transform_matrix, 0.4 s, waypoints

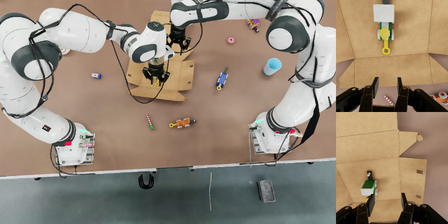R 400 -49 147, -32 9 -94, -28 -96 0, 55. L 244 65 108, -23 7 -97, -30 -95 0, 41. Camera -255 16 1139, 31 0 -95, -6 -100 -1
right matrix: 0.907 -0.277 -0.318 0.400 -0.262 -0.961 0.090 -0.049 -0.330 0.001 -0.944 0.147; gripper: 0.055
left matrix: 0.925 -0.304 -0.228 0.244 -0.296 -0.953 0.070 0.065 -0.239 0.003 -0.971 0.108; gripper: 0.041

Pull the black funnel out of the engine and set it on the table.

right matrix: 0.899 -0.286 -0.332 0.387 -0.268 -0.958 0.101 0.029 -0.347 -0.002 -0.938 0.119; gripper: 0.056
left matrix: 0.951 -0.285 -0.125 0.225 -0.281 -0.959 0.043 0.078 -0.132 -0.005 -0.991 0.114; gripper: 0.040
